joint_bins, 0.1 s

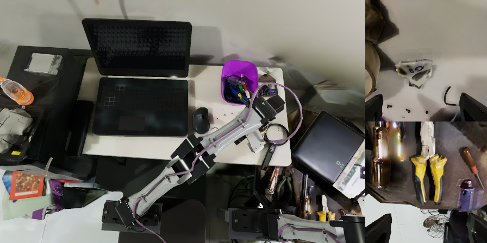R joints -88 104 65 -52 0 -87, 12 -540 151, 0 1 -100, -1 -100 -1, 71. L joints -52 147 140 -82 -5 87, 320 -150 175, 7 4 -100, -66 75 -2, 71. Camera 56 58 1003, 33 1 -94, 6 -100 1

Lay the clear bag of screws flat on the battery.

128 128 128 128 128 128 205 129 123 115 139 133 91 208
